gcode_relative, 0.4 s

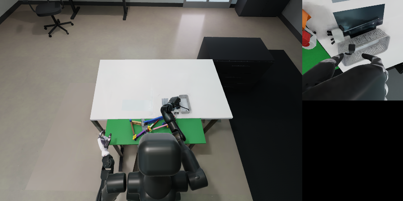R 628 -224 116, 15 -50 -85, 93 -21 29, 37, tips 2 86 168, 2 141 186, -10 96 122, -27 101 119, -48 106 117. L 360 342 168, 77 -49 41, 55 83 -3, 52, tips -5 92 166, -4 159 173, 7 110 114, 24 113 115, 42 111 114. Camera -88 40 1249, 56 -3 -83, -4 -100 1

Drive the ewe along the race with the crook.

T1 G91 G1 X2.6 Y-4.1 Z-9.9 A0.1 B-0.2 C0.0 S33.8
T2 G91 G1 X0.0 Y0.0 Z0.0 A0.0 B0.0 C0.0 S56.6
